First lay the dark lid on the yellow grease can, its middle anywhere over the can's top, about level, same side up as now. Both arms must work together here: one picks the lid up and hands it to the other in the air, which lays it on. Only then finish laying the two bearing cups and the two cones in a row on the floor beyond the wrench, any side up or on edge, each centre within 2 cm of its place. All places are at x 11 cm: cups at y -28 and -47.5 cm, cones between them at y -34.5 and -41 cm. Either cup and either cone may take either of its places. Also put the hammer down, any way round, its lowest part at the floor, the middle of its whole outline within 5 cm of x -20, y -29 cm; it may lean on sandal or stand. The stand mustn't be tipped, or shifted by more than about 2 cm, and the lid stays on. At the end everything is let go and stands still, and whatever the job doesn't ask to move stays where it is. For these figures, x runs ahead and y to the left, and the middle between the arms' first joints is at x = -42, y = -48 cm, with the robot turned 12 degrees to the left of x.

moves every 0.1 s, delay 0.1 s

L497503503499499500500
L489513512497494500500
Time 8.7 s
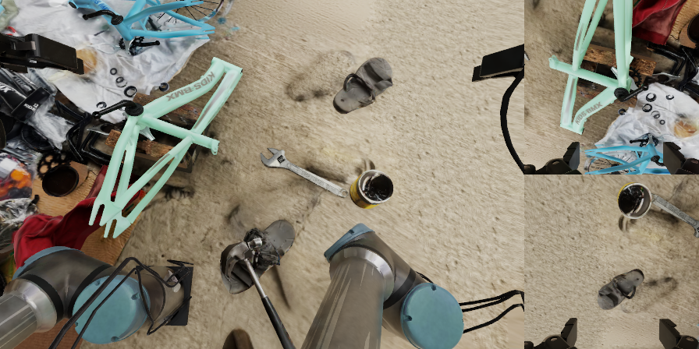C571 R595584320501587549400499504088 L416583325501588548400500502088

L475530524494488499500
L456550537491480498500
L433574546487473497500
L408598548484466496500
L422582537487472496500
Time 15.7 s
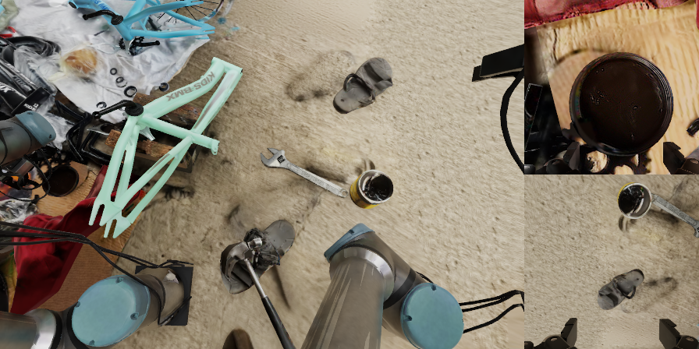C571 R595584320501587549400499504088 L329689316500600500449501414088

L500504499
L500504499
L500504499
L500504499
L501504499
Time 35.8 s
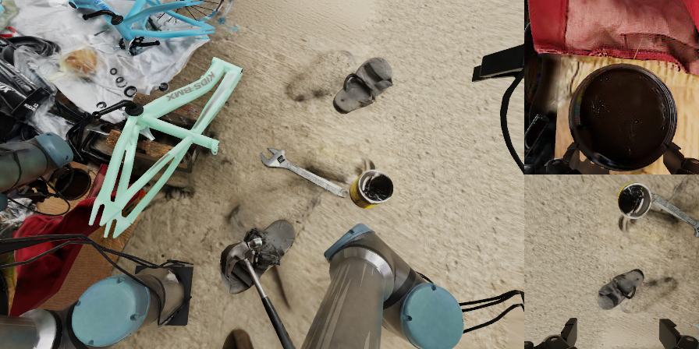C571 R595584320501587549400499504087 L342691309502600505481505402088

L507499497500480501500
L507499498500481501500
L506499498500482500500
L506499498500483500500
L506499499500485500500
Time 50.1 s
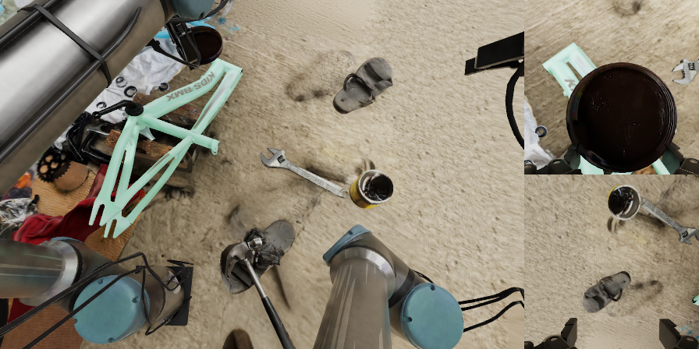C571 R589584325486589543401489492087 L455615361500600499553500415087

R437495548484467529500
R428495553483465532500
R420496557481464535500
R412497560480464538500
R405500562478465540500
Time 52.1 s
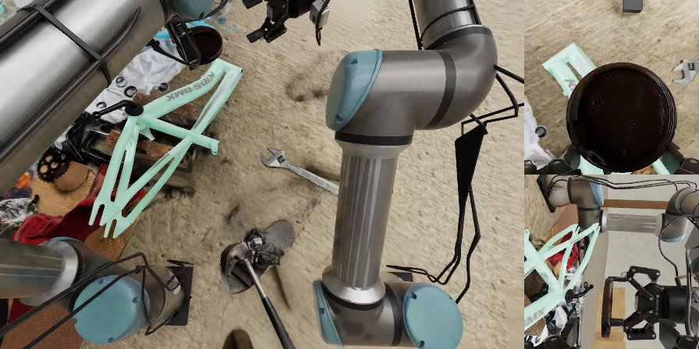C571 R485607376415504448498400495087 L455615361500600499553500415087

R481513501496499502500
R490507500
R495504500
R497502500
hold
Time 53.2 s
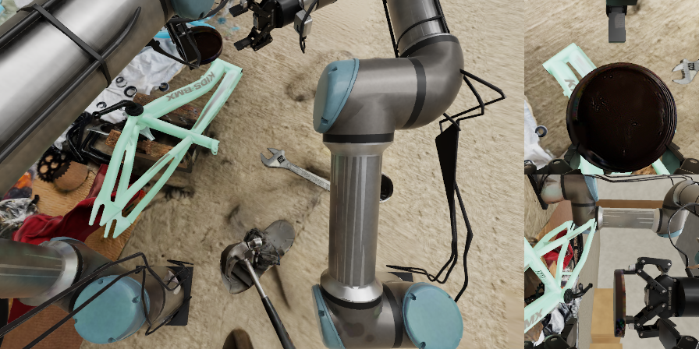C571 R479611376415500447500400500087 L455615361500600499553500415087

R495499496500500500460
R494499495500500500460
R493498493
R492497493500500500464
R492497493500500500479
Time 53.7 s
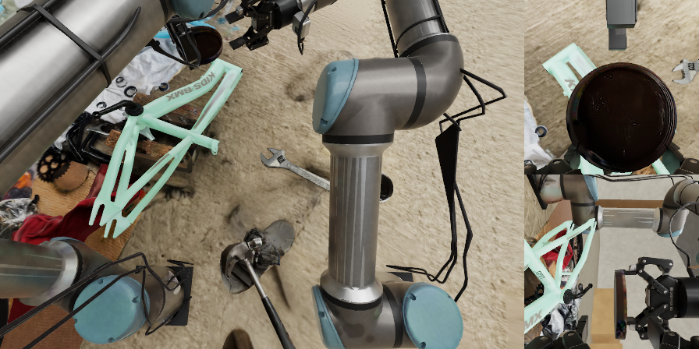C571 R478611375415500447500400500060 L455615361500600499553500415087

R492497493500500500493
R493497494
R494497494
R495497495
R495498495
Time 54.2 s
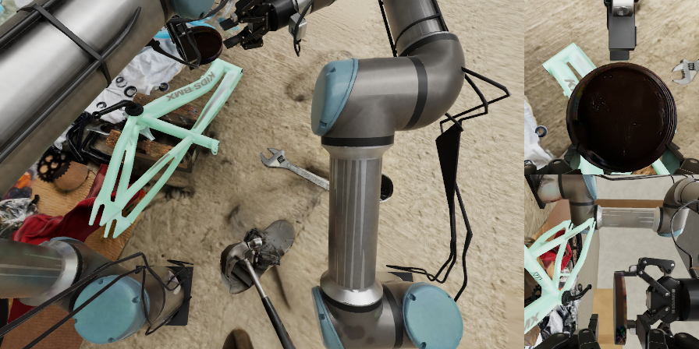C571 R475611373415499447500400501045 L455615361500600499553500415087

R495498496
R496498496
R496498496
R497498497
R497498497
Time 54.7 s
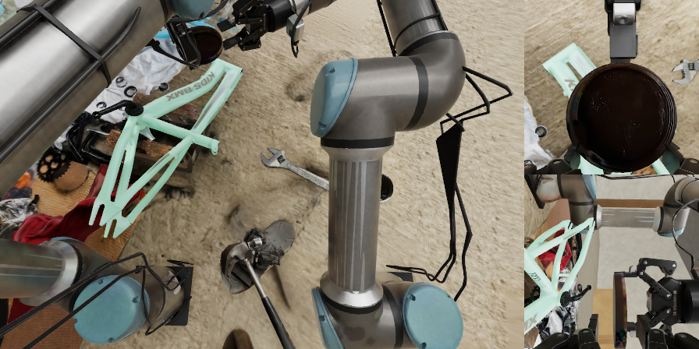C571 R474611372415499447500400501045 L455615361500600499553500415087

R497498497
R497498497
R497498497
R497498497
R497498497
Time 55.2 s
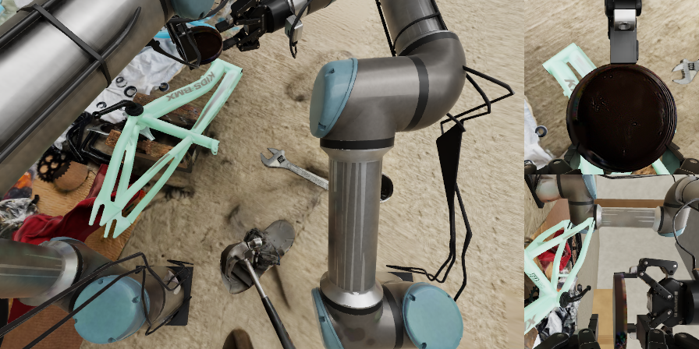C571 R473611372415499447500400501045 L455615361500600499553500415087

R497498497
R497498497
R498498498
R499498498
R499498499501500500460
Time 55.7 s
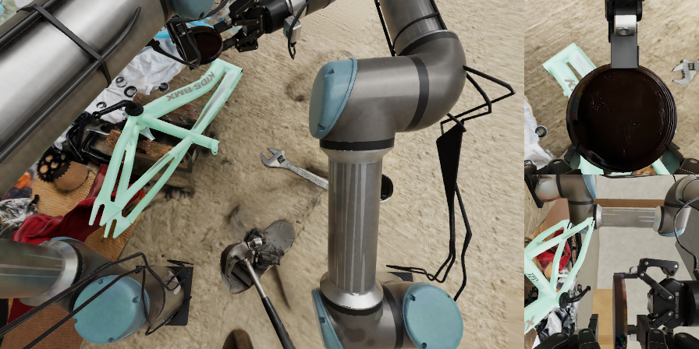C571 R472611371415499447500400501045 L455615361500600499553500415087

R500498499501500500460
R500498499501500500460
R500498499
R500499499500500500462
R500499500500500500476
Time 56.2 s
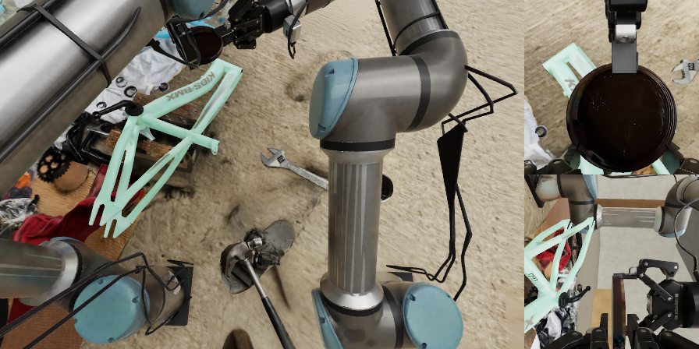C571 R472610371415500447500400500019 L455615361500600499553500415086

R500500500499500500488
R500500500499500500488
R500500500499500500488
hold
L500500500501500500514
hold
L495496497
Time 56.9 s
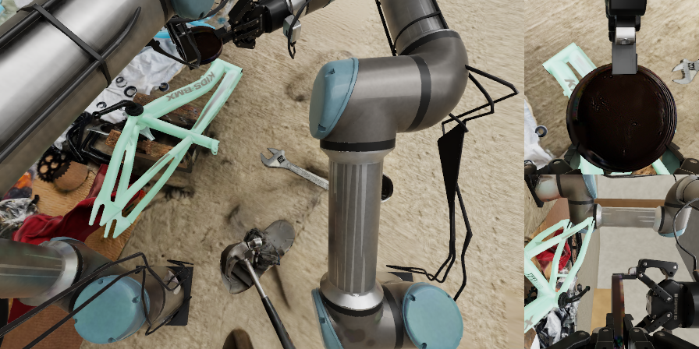C571 R472610371415500447500400500013 L455615361500600499553500415086

L490492493
L490483493
L491475494
L490463498500500500477
L489453502500500500477
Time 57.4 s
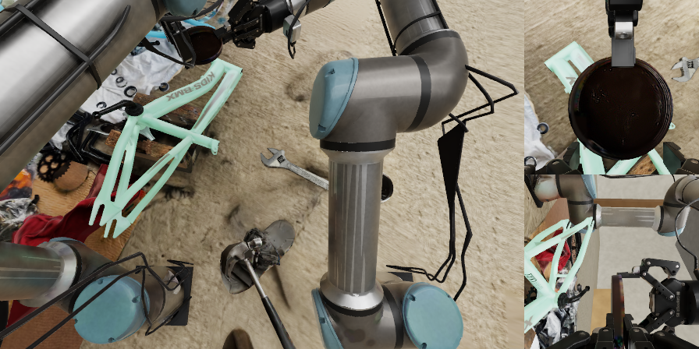C571 R472610370415500447500400500013 L453612360500600500553500415088

L487454504500500500477
L485458505
L488471504500500500486
L491482503
L495490502
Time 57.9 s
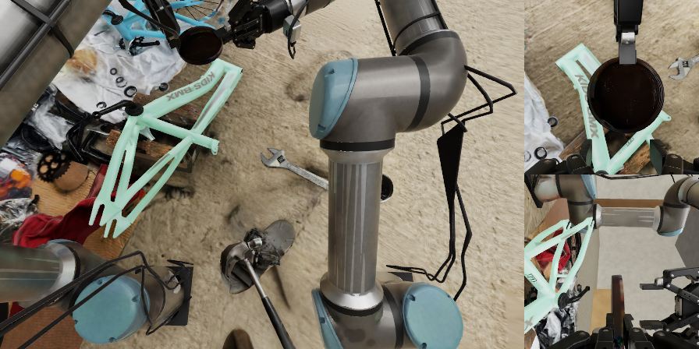C571 R472610371415499447500400501013 L450599361500600500553500415065

L497495501
L498498500
hold
hold
hold
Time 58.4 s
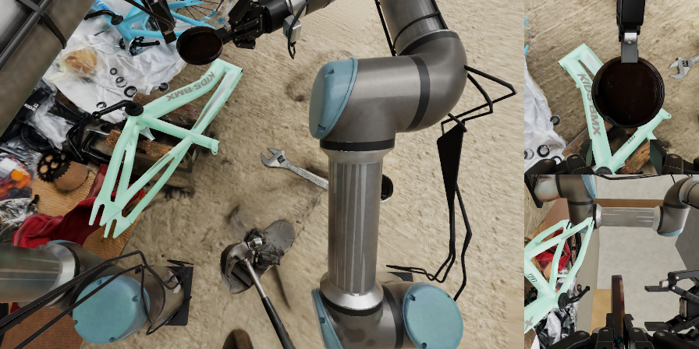C571 R472610371415499447500400501013 L449598361500600500553500415065

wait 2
R507502501
R527509503
R557520504
R595533503
R630546497
R611539495
R632547483
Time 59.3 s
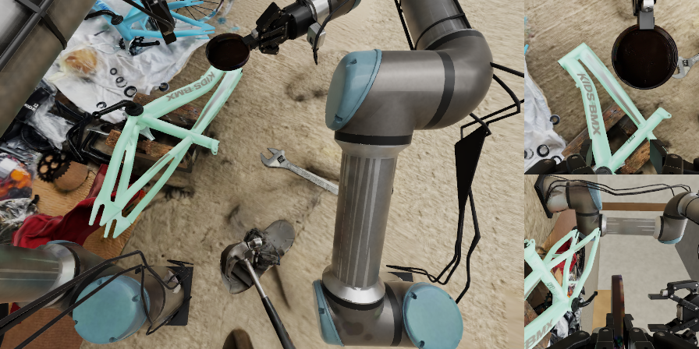C571 R492617372415499447500400501013 L449598361500600500553500415065

R599535483
R622545468
R593535472
R618545454
R590535461
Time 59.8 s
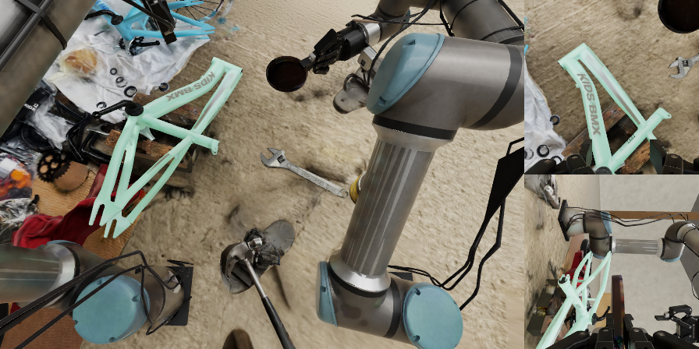C571 R529631365415499447500400501013 L449598361500600500553500415065

R611544440
R584534451
R600542429
R606548409
R586539422
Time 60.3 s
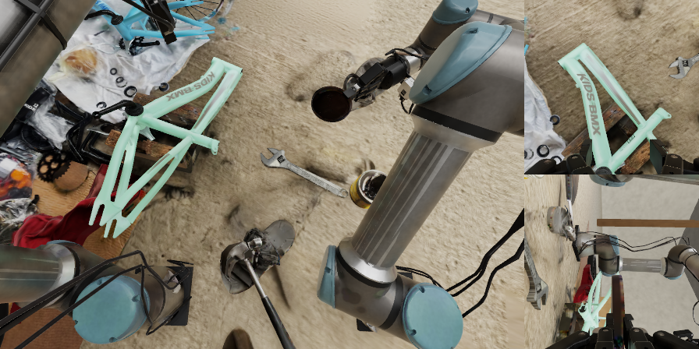C571 R555642350415499447500400500013 L449598361500600500553500415065

R585541408
R575539403
R556530422
R549528421
R538524429
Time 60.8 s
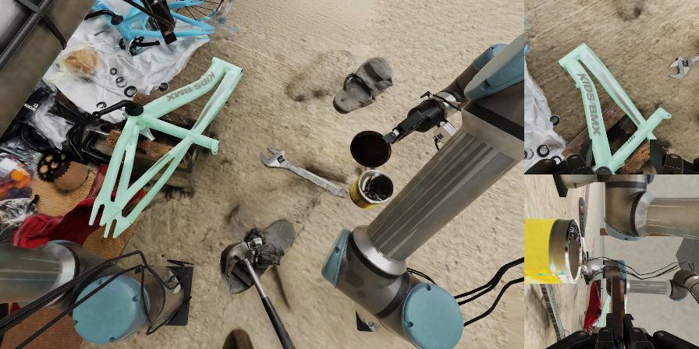C571 R580654324415499447500400500013 L449598361500600500553500415065

R528519442
R519513459
R511508475
R506504486
R503501493
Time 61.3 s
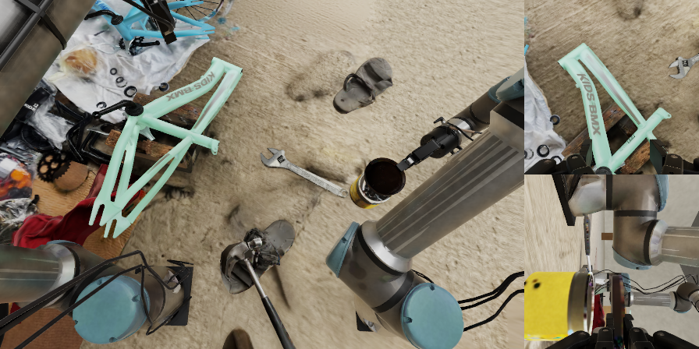C571 R588660308415499447500400500013 L449598361500600500553500415065

R501500497
hold
R500499502
R499499503
R499499503
R499499503
R499500502
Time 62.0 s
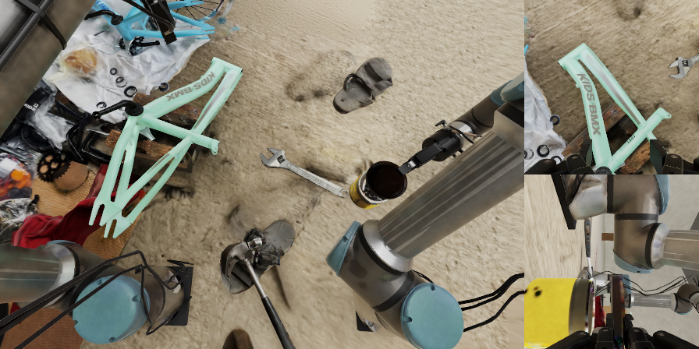C571 R589660307415500447500400500013 L449598361500600500553500415065

hold
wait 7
R500505500
R499510501
R499515501
R499518502
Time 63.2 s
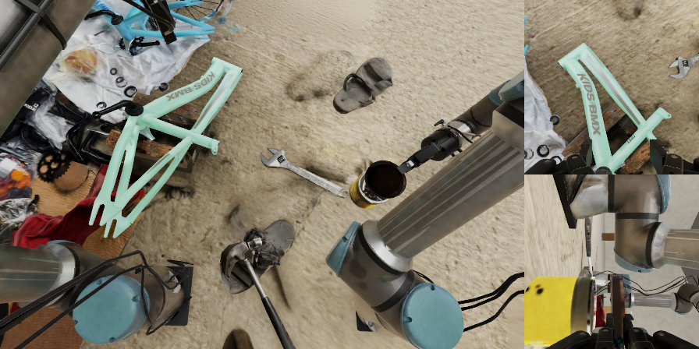C571 R589661307415500447500400500013 L449598361500600500553500415065

R499516501
R499514501
R499510501
R499508501
R499505501
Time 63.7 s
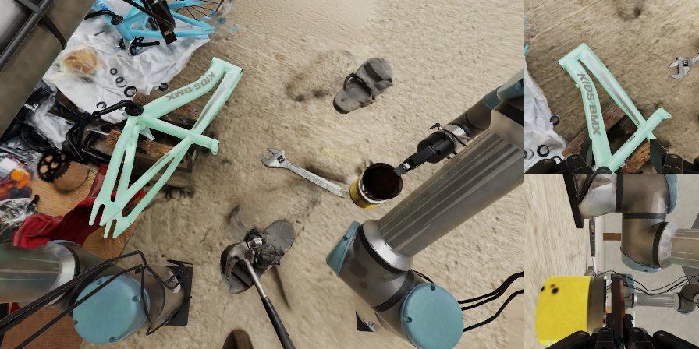C571 R589665308415500447500400500013 L449598361500600500553500415065

R499503501
R499502501500500500540
R499501501500500500540
R500500500500500500540
R500500500500500500540
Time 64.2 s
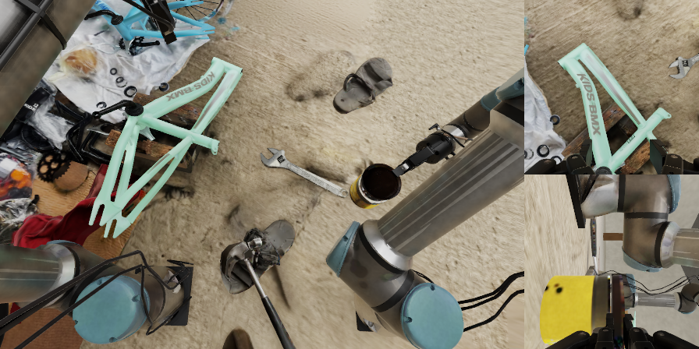C571 R589666308415499447500400500014 L449598361500600500553500415065

R500499500500500499540
R500499500500500499540
R500499500500500500529
R500499500501500500523
R504495503501500500521
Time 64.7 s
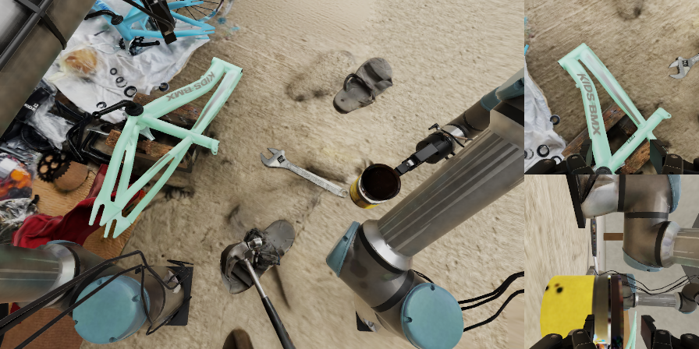C571 R589667308415500447500400501058 L449598361500600500553500415065

R509491505501500500514
R515483509
R521476513
R524464514
R524454514
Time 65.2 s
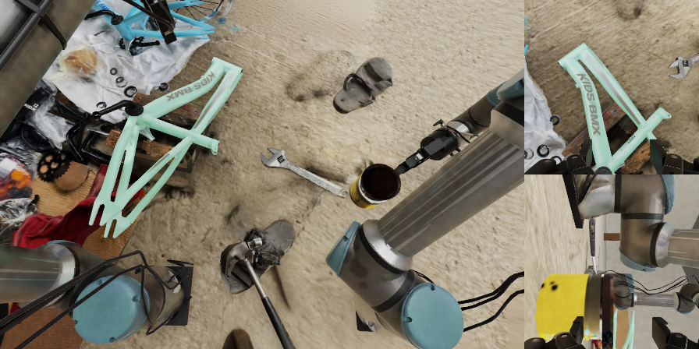C571 R591663310415500447500400500075 L449598361500600500553500415065

R519446511
R513442507
R508454504
R504468502
R503482501
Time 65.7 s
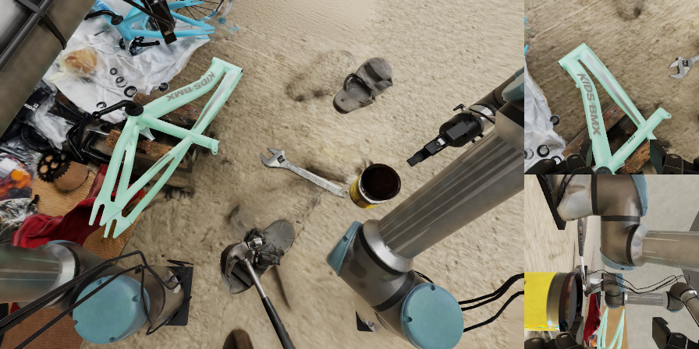C571 R596647313415500447500400500076 L449598361500600500553500415065

R502491500
R502496500
R501498500
hold
hold
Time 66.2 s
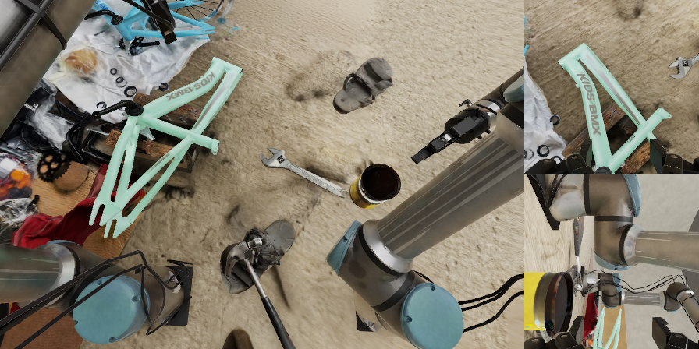C571 R596645313415500447500400500076 L449598361500600500553500415065

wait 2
R498501502499500499500
R494501508496500498500
R486499518493500496500
R475498531489500493500
R463496543484500491500
R451495555479500488500
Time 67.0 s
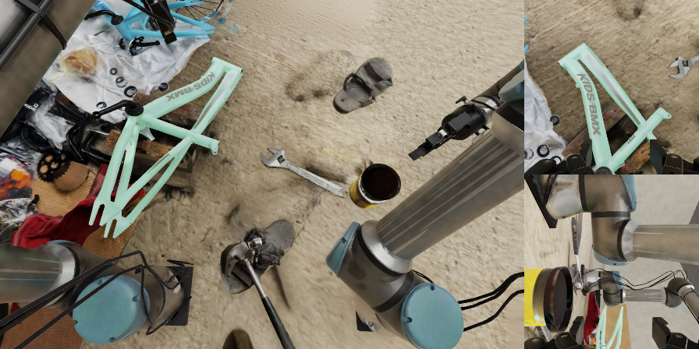C571 R594645316415500447497400504076 L449598361500600500553500415065

R438493564475500485500
R424492571472500483500
R410491576469500481500
R397490578466500479500
R417493559473500484500
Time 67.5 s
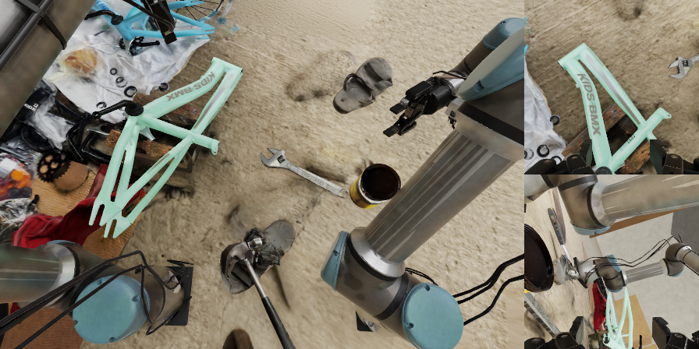C571 R575642336415500447481406529076 L449598361500600500553500415065

R407492558471500483500
R396492555470500482500
R379491556466500479500
R401493543473500483500
R391492540471500482500
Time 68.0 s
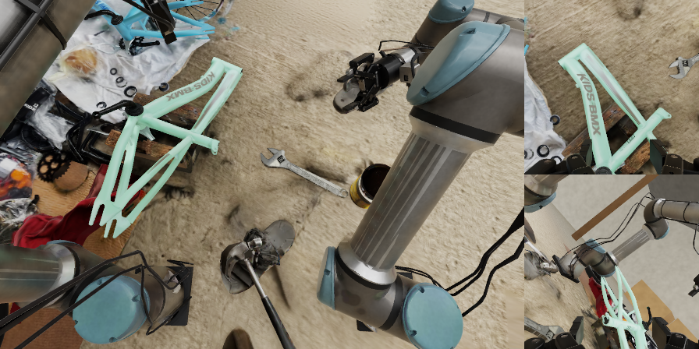C571 R545640354415500447465425556076 L449598361500600500553500415065

R383492536470500482500
R369491532467500480500
R394494524474500484500
R389494518473500484500
R388494512473500484500
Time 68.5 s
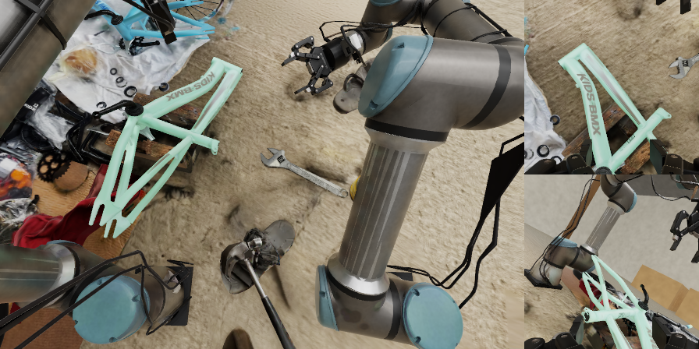C571 R512637365415500447453453575076 L449598361500600500553500415065

R383493508472500483500
R382493503473500483500
R389494498474500484500
R402495495478500486500
R419497493482500489500
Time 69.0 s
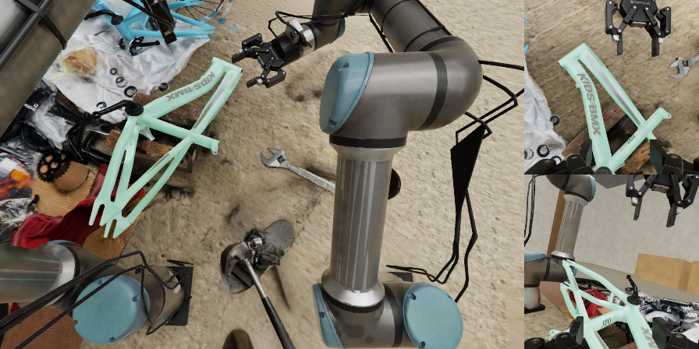C571 R475634367415500447448486584076 L449598361500600500553500415065

R441498494486500492500
R462499495491500495500
R478500497494500497500
R488501498497500498500
R493501499
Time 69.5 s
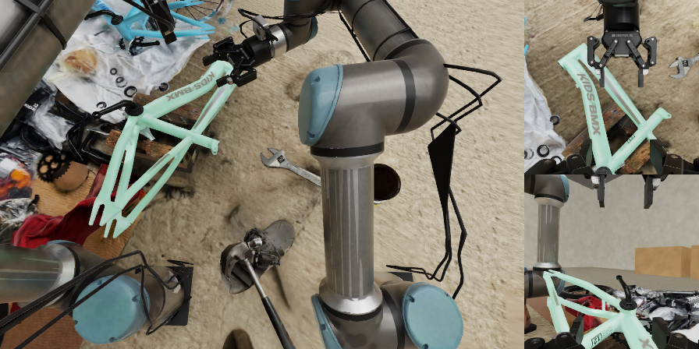C571 R462634366415500447447499585076 L449598361500600500553500415065

R496502499
R497502499
R498501499
hold
hold
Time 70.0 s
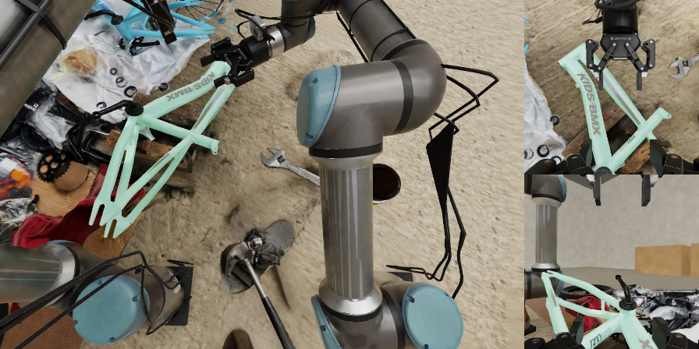C571 R460634366415500447447500585076 L449598361500600500553500415065

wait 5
L500501501
L499502503500502500500
L497505506500504500500
L495509509500507500500
L492513513500510500500
L489517517500513500500
L486521520500516500500
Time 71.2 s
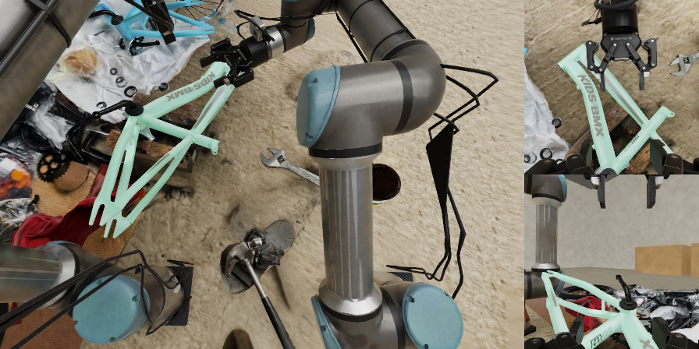C571 R460634365415500447447500585076 L448600363500600500549500413065

L483525524500519500500
L480529526500522500500
L476533529500524500500
L473536530500526500500
L470539532500528500500
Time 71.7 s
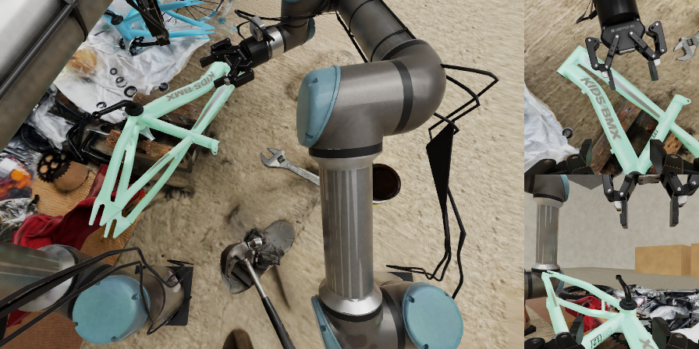C571 R460634365415500447447500585076 L442609371500600500527500404065

L467542532500530500500
L464545532500532500500
L461548532500533500500
L458550531500534500500
L456552530500535500500
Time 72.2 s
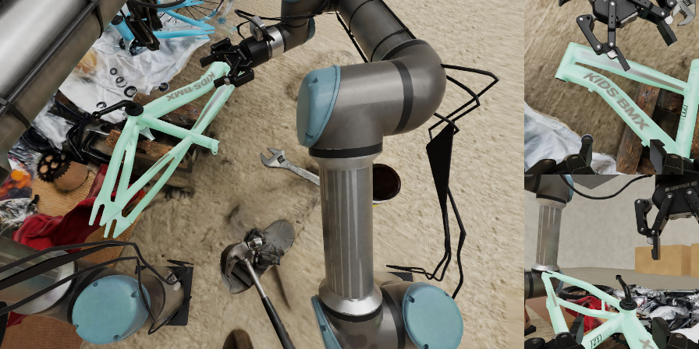C571 R460634365415500447447500585076 L431622381500600500495500400065

L454553529500535500500
L452555527500536500500
L450556525500536500500
L449556523500536500500
L448556520500536500500
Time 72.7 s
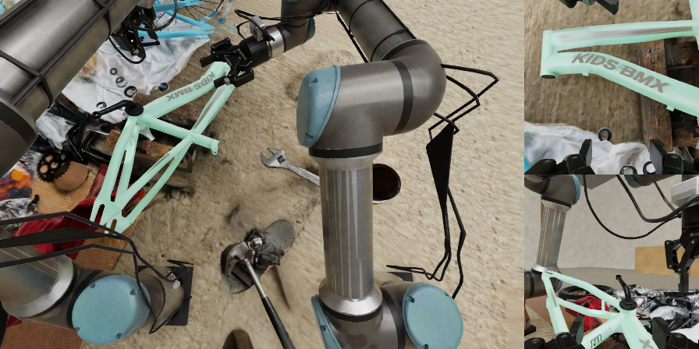C571 R460634365415500447447500585076 L419636388500600500463500407065

L447556517500535500500
L448555515500535500500
L448554512500534500500
L449553510500532500500
L451551507500531500500
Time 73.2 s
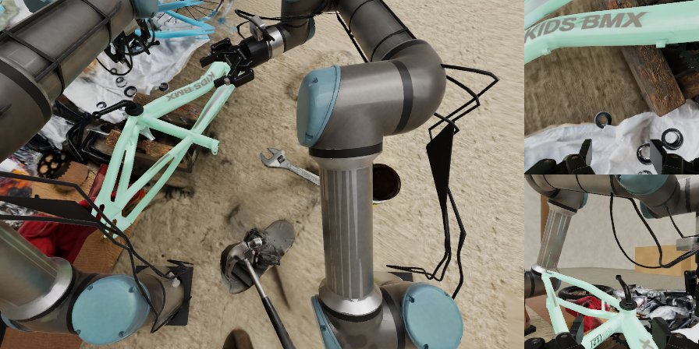C571 R460634365415500447447500585076 L403653394500600500432500427065

L453548505500529500500
L456545503500528500500
L459542502500526500500
L463539500500523500500
L466535499500521500500
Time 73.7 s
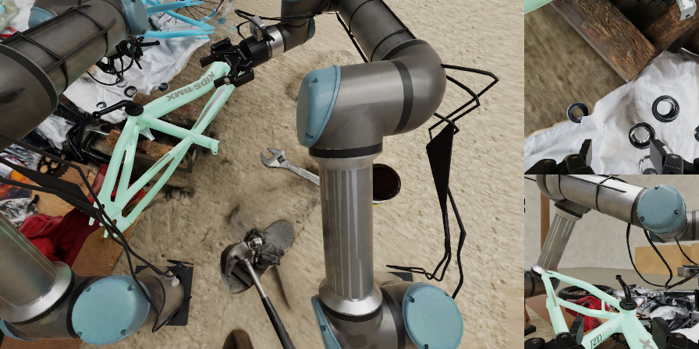C571 R460634365415500447447500585076 L390667395500600500413500451065

L471531499500518500500
L475526499500515500500
L481520499500512500500
L486515499500508500500
L491509499500505500500
